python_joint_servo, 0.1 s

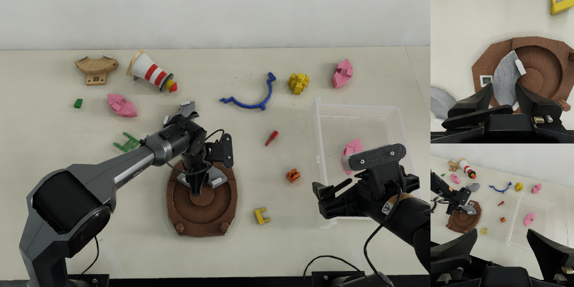R joints 17 43 -53 0 66 0, 187 -243 283, 60 16 -79, 27 -96 1, 98. L joints -41 116 -79 -4 54 51, 292 25 51, 1 -8 -100, -100 0 -1, 45. Camera 9 -10 834, 42 -1 -91, -1 -100 0
right.servo_j([0.297, 0.744, -0.920, 0.007, 1.145, -0.003])
right.gripper.move(0.098)
left.servo_j([-0.709, 2.028, -1.387, -0.073, 0.937, 0.891])
left.gripper.move(0.045)

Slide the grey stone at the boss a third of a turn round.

left.servo_j([-0.710, 2.016, -1.366, -0.060, 0.931, 0.827])
left.gripper.move(0.034)
